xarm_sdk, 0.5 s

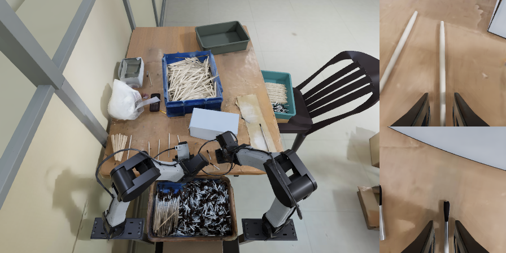R 331 -147 14, 42 10 -90, 23 -97 0, 22. L 332 55 13, 78 19 -60, 24 -97 1, 25. Camera -98 -2 952, 54 2 -84, 1 -100 -2
right.set_servo_cartesian([331.2, -146.8, 14.2, -179.7, -25.3, 13.1])
right.set_gripper_position(193)
left.set_servo_cartesian([331.9, 55.2, 13.2, 179.3, -53.1, 14.4])
left.set_gripper_position(216)

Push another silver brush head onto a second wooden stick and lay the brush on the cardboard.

right.set_servo_cartesian([326.1, -152.3, 4.4, -180.3, -23.3, 12.8])
right.set_gripper_position(52)
left.set_servo_cartesian([328.4, 58.4, 2.5, 181.0, -51.3, 12.9])
left.set_gripper_position(72)
